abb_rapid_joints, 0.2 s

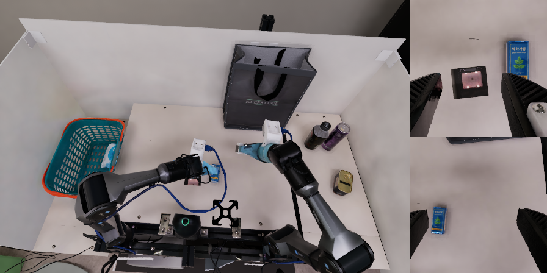R joints 27 64 -66 -11 67 34, 267 -195 376, 51 8 -86, -4 -99 -11, 96. L joints -61 93 -69 25 59 -63, 248 20 253, 41 -3 -91, -14 -99 -3, 64. Camera -131 -11 1084, 53 0 -85, 5 -100 3
T_ROB_R: MoveAbsJ [26.7,64.5,-66.3,-11.4,67.2,33.6], vmax, fine, tool0;
T_ROB_R: g_MoveTo 95.6;
T_ROB_L: MoveAbsJ [-60.9,93.4,-69.0,24.6,59.0,-63.1], vmax, fine, tool0;
T_ROB_L: g_MoveTo 63.9;

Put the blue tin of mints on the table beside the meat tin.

T_ROB_R: MoveAbsJ [38.6,76.9,-66.3,-17.5,64.2,52.0], vmax, fine, tool0;
T_ROB_L: MoveAbsJ [-51.2,78.0,-57.3,21.3,58.6,-52.0], vmax, fine, tool0;
T_ROB_L: g_MoveTo 64.3;
